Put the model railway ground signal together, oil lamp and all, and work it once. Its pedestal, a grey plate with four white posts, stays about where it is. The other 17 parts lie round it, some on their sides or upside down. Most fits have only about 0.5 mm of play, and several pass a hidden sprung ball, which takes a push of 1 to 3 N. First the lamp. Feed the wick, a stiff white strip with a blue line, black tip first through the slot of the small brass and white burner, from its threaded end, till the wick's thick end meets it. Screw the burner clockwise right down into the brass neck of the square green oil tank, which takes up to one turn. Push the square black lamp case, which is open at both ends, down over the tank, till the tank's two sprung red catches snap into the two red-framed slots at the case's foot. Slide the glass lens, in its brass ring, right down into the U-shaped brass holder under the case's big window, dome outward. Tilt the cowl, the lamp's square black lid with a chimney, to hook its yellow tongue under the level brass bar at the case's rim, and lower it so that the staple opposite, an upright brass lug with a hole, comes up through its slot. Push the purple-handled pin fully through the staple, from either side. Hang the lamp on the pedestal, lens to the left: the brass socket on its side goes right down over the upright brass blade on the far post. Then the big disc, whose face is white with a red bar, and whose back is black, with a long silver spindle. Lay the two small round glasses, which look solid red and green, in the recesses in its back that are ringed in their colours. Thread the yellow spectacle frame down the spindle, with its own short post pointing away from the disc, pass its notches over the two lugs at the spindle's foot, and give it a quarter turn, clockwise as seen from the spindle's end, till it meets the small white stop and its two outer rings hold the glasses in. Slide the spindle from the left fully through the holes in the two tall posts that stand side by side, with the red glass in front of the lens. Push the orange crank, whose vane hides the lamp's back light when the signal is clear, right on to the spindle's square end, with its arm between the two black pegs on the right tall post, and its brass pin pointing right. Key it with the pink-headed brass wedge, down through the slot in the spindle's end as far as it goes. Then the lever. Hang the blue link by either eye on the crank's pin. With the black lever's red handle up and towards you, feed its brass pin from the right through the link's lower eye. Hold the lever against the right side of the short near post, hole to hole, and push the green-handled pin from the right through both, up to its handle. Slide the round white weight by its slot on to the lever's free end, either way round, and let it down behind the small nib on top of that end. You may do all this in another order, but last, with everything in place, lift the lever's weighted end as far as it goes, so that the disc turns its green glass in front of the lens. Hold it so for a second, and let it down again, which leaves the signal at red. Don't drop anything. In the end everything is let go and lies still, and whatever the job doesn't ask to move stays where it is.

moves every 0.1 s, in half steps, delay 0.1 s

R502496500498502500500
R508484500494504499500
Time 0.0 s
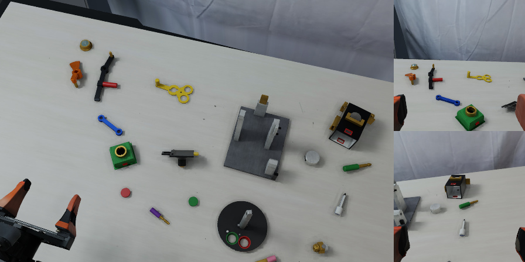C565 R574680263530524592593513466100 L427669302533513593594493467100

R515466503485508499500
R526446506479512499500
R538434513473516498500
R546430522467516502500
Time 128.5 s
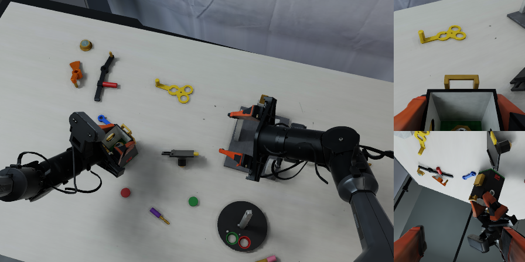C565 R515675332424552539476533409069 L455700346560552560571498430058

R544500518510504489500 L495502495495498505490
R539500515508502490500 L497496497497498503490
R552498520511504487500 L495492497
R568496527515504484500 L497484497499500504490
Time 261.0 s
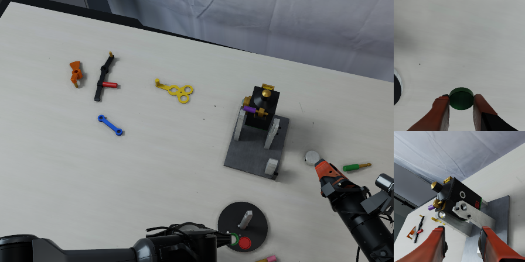C565 R562680315470526592566575500032 L504706281488594532401489495022

L558504502507496494490
L566506500507496494490
L574506501508496492490
L557506498507498494490
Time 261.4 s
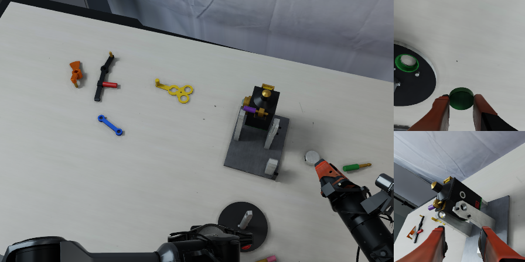C565 R562680315470526592566575500032 L516707281493593535400495493022

L545514499505498497490
L537520499505496497490
L535520500505496497490
L531518499
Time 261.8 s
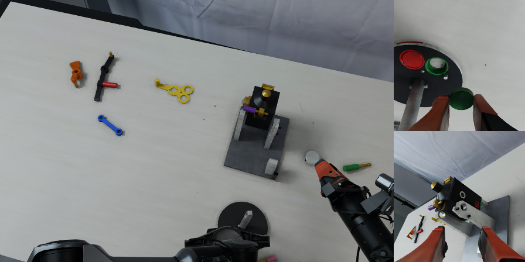C565 R562680315470526592566575500032 L521709281493593537400496492022

L529514499503498495490
L527512500
L525512500
L527512500503500495490
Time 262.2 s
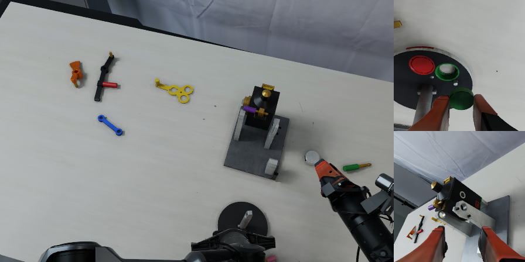C565 R562680315470526592566575500032 L524711281494592538400497491022

L524512498503500495490
L524510498
L518508500
L515504501
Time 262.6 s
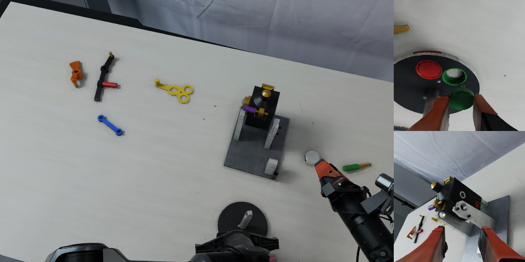C565 R562680315470526592566575500032 L526712280494592539400497491022

L513504501
L513502501
L513502501
L510502500
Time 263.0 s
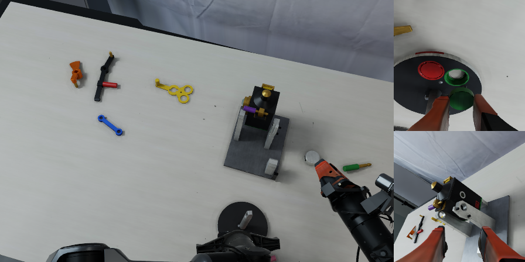C565 R562680315470526592566575500032 L526712280494592539400498491022

L508502500
L506502501
hold
hold
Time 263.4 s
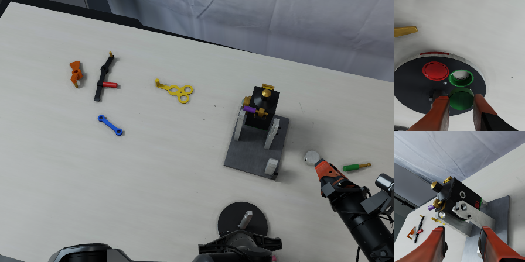C565 R562680315470526592566575500032 L527713280495592539400499491022

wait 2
L499506502
L499512502
L497516505
L493520506
L491522506
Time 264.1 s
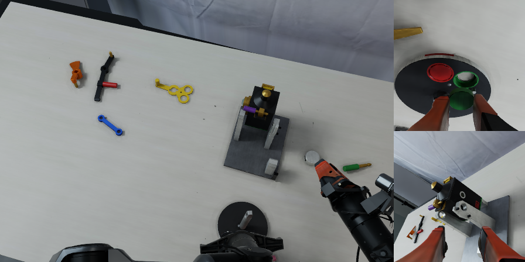C565 R562680315470526592566575500032 L528714281497592539400500491022

L491522506
L489522507
L489522507
L489520507
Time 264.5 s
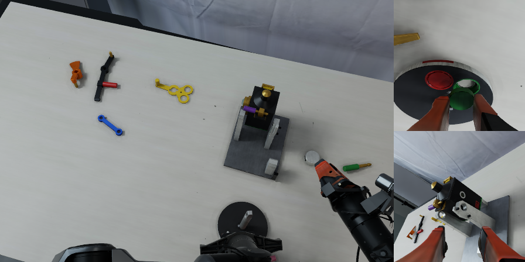C565 R562680315470526592566575500032 L528717281497592539400500492022

L489520507
L489514507
L489510507
L489506507
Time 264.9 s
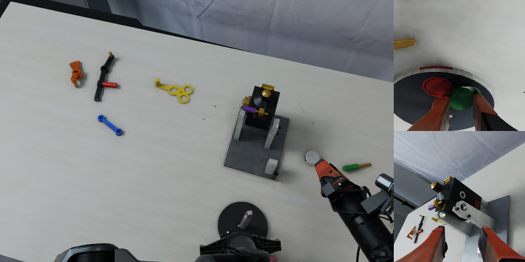C565 R562680315470526592566575500032 L528718281497592539400500492022

L489506505
L489506505
L493504504
L497502503
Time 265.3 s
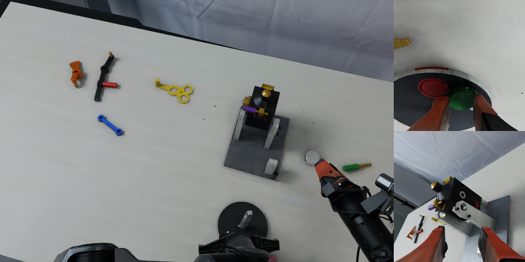C565 R562680315470526592566575500032 L527719281496592539400499491022

hold
hold
hold
L500502500
hold
L500504502
L499504502
L499506502
L499506502
L500500500
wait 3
L500500498
L499500496
L501500494
L500502492
L501500494
L501500494
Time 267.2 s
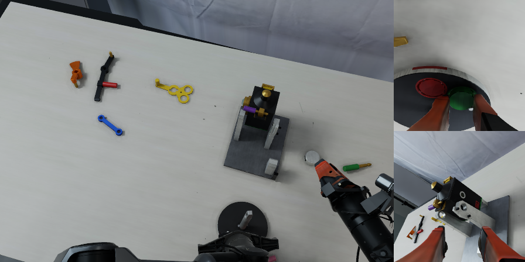C565 R562680315470526592566575500032 L527719281496592539400499491022

L501500494
L501500494
L501502496496502499490
L501502498489502498490
L501502498485502499490
L501502498483502498490
L501502496487500497490
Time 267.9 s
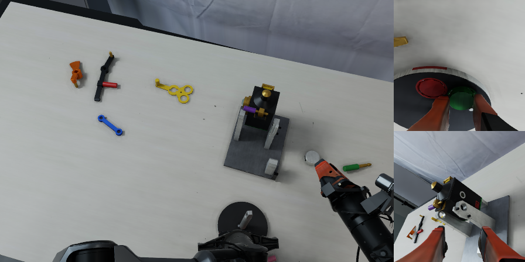C565 R562680315470526592566575500032 L527719281496594535400499492022

L501502496491500498490
L501502496
L501500496
L501500496
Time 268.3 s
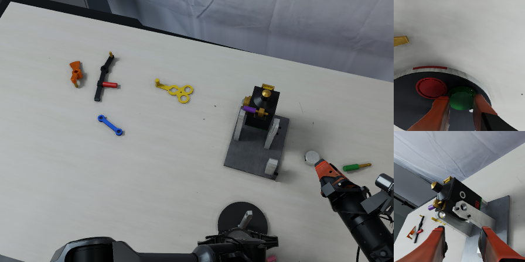C565 R562680315470526592566575500032 L527719282497594533400499492022

L501502496
L501502496
L501500496
L501500496
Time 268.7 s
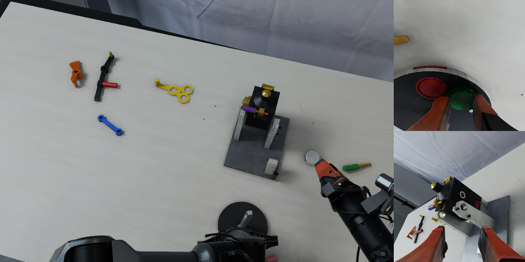C565 R562680315470526592566575500032 L527719282497595532400499492022

hold
L501502498
L500504500
L500506500
L500508500
L500508500
L500508500
L500508500
L500506500
L500508500
L500508500
L500506500
L500506500
L500504500500500500514
R500502500 L500500498500500500514
L500500498500500500511
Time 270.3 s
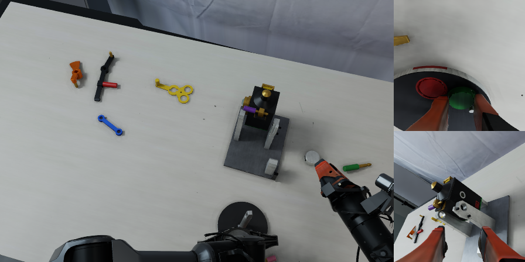C565 R562680315470526592566575500032 L527720281497595531400500491033

L500496502
L501484498
L501472494
L502454489
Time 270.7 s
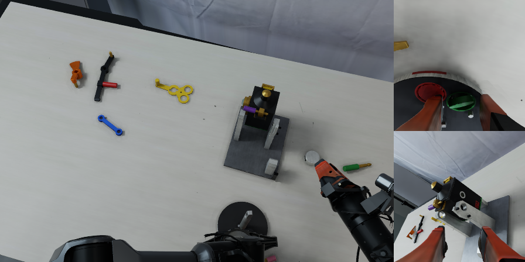C565 R562680315470526592566575501032 L527720280497595530400500491034

L501438487
L494420483504500501500
L483412480
L459418477503502503500
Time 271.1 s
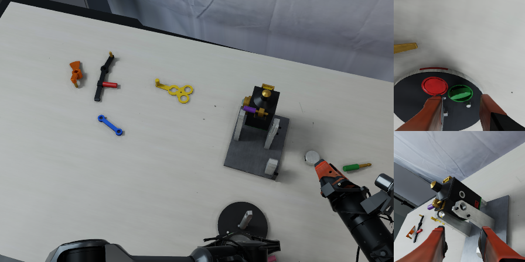C565 R562681315470526592566575501032 L526712277496595531400499492034

L439428478503504505500
L438446482504504507500
L427460489502500508500
L420466493502498508500
